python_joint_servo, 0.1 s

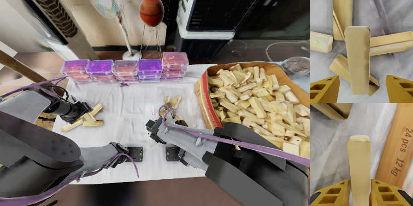R joints 54 84 26 -61 46 35, 145 -163 42, 38 -69 -62, 33 -53 78, 21. L joints 50 91 59 -48 1 6, 201 391 86, 13 13 -98, 69 -72 0, 53. Camera 54 1 554, 42 -1 -91, -1 -100 0
right.servo_j([0.936, 1.463, 0.460, -1.060, 0.794, 0.607])
right.gripper.move(0.021)
left.servo_j([0.865, 1.586, 1.038, -0.843, 0.019, 0.100])
left.gripper.move(0.053)

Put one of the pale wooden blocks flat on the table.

right.servo_j([0.929, 1.528, 0.434, -0.966, 0.852, 0.610])
right.gripper.move(0.008)
left.servo_j([0.865, 1.588, 1.049, -0.853, 0.020, 0.103])
left.gripper.move(0.052)
